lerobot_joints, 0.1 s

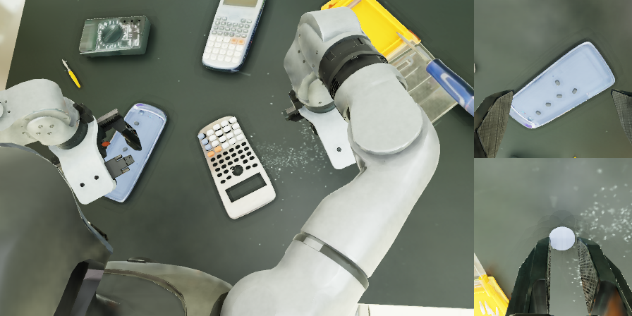R joints -86 -46 78 30 -63 -79 25, 288 -153 33, -1 -3 -100, -44 90 -2, 19. L joints -96 81 -94 -26 -2 -7 -73, 214 152 90, -1 0 -100, -50 87 1, 80. Camera 10 -214 702, 32 27 -91, 9 -96 -25
{"right_j1.pos": -85.8, "right_j2.pos": -46.0, "right_j3.pos": 77.8, "right_j4.pos": 29.9, "right_j5.pos": -63.4, "right_j6.pos": -78.9, "right_j7.pos": 25.2, "right_grip.pos": 23, "left_j1.pos": -96.5, "left_j2.pos": 80.6, "left_j3.pos": -93.8, "left_j4.pos": -26.2, "left_j5.pos": -1.8, "left_j6.pos": -6.9, "left_j7.pos": -73.4, "left_grip.pos": 97}

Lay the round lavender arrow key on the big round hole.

{"right_j1.pos": -88.8, "right_j2.pos": -40.5, "right_j3.pos": 83.9, "right_j4.pos": 17.7, "right_j5.pos": -29.6, "right_j6.pos": -62.5, "right_j7.pos": 55.6, "right_grip.pos": 16, "left_j1.pos": -96.5, "left_j2.pos": 80.6, "left_j3.pos": -93.8, "left_j4.pos": -26.2, "left_j5.pos": -1.8, "left_j6.pos": -6.9, "left_j7.pos": -73.4, "left_grip.pos": 97}
